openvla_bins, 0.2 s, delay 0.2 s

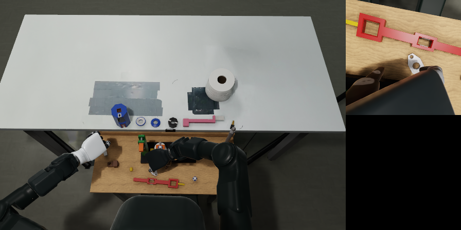R -64 245 1174, 0 58 82, -99 13 -9, 53, tips -16 76 196, -9 142 188, -19 101 133, -40 110 125, -61 122 120. L -321 138 1111, -8 30 95, 88 -43 21, 72, tips 62 70 158, 54 173 156, 50 112 118, 72 114 107, 94 120 97. Camera 1145, 0 -44 -90

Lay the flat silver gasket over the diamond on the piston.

124 129 130 129 126 123 157 128 128 128 128 128 128 128 128 128 128 128 128 128 128 128 128 128 128 128 128 128 191 128 128 128 128 128 128 128 128 128 128 128 128 128 128 128
